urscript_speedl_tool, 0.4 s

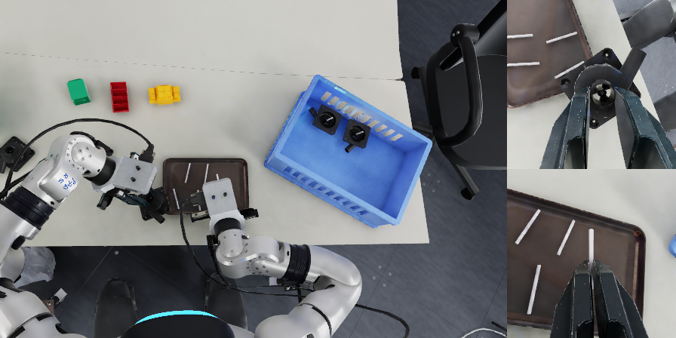R 85 807 130, -7 65 76, 95 -18 24, 2. L -52 778 107, 63 71 -30, -29 -14 -95, 17. Camera 860, 18 96 21, 98 -18 0

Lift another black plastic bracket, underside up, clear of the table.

speedl(in_tool([0.084, 0.031, -0.018, -0.30, 0.82, -1.00]), a=5) # right
rq_move(255) # right
speedl(in_tool([0.054, -0.018, -0.032, 0.03, 0.93, -0.65]), a=5) # left
rq_move(255) # left
